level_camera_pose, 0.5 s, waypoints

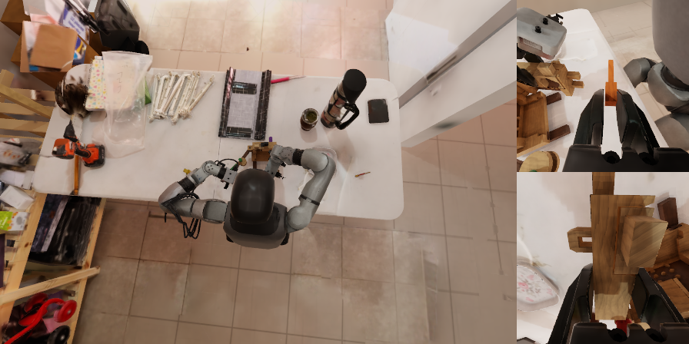R 75 955 256, 2 100 4, -88 0 47, 32. L -58 902 146, 84 44 -32, -40 11 -91, 12. Camera 1044, -1 98 21, 100 1 0
R519739314502600504412500547032 L486725286584544468460511409012

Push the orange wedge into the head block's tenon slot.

R518739314502600505417499555017 L486725286584544468460511409000
